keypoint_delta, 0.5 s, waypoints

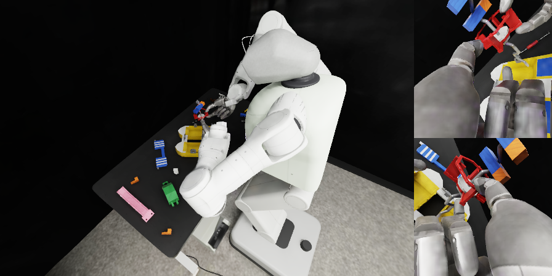R 3 693 821, -89 18 -42, -17 -98 -7, 30, tips -46 -77 197, -45 -117 199, -24 -79 96, -4 -83 91, 16 -88 80. L -16 704 743, -18 -4 98, 15 99 7, 47, tips -48 67 199, -48 124 199, -25 76 100, -5 79 94, 14 83 85. Camera 935, 0 74 67, 100 0 0

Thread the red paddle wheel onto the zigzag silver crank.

R500500500498485499503515501t500500500i500500500r500500500l500500500 L491497537500494500502506500t501503499i501498500
